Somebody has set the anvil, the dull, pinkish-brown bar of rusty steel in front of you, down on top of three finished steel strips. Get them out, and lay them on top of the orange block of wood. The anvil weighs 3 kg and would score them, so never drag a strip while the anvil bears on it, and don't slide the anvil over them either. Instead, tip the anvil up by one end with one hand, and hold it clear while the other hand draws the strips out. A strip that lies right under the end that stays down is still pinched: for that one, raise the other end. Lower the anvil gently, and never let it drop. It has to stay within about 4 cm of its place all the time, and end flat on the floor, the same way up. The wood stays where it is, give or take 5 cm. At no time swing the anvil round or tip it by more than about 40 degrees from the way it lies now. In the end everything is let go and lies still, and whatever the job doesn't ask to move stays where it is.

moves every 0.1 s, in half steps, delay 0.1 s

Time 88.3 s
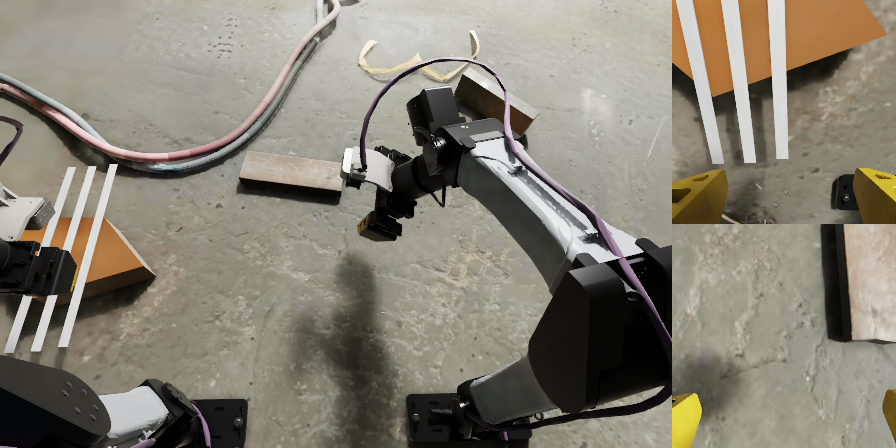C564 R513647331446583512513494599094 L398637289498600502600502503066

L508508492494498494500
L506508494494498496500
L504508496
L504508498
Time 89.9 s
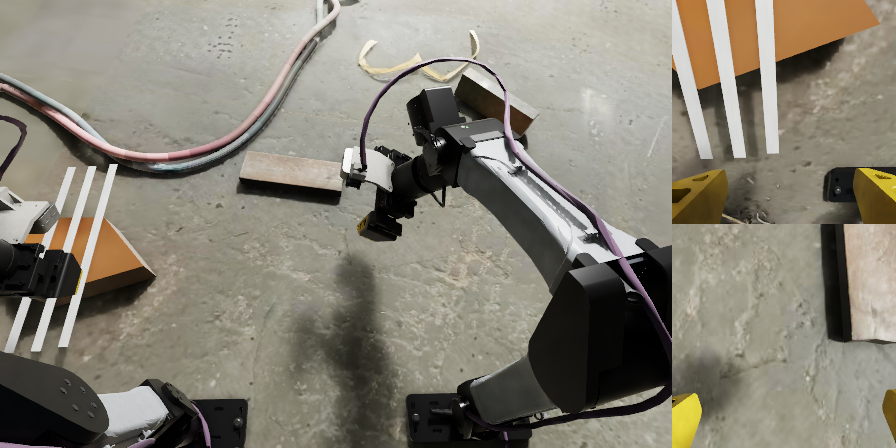C564 R513647331446583512513494599094 L399638288500600499600500504066

hold
hold
hold
hold
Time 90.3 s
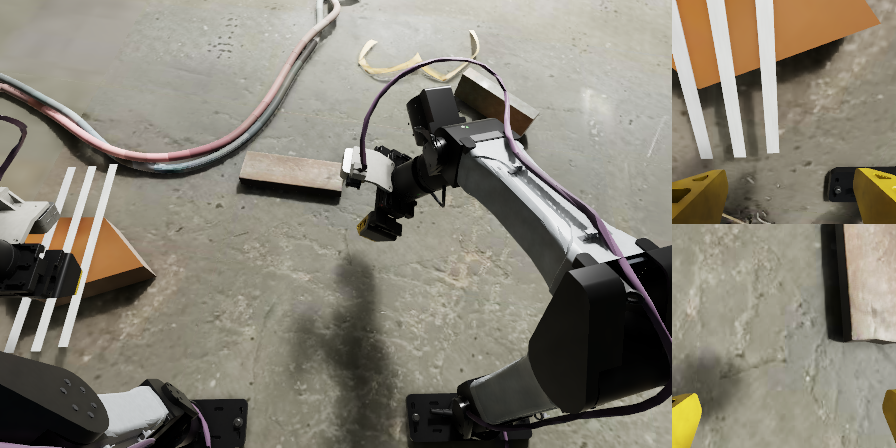C564 R513647331446583512513494599094 L399638288500600499600500504066

done
